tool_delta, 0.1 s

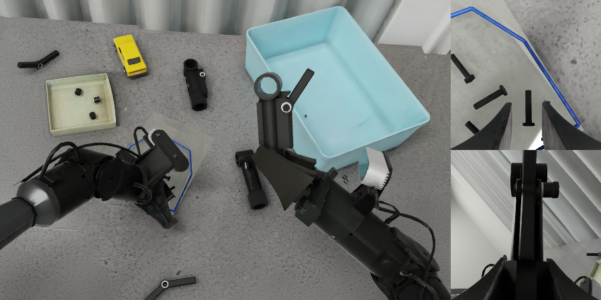R 103 447 257, -80 -24 55, 28 67 69, 30. L -38 698 321, 38 88 29, 59 1 -81, 21. Camera 714, 9 86 51, 99 -11 0

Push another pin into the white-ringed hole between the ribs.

R499520502494501504470 L500500500500500500496
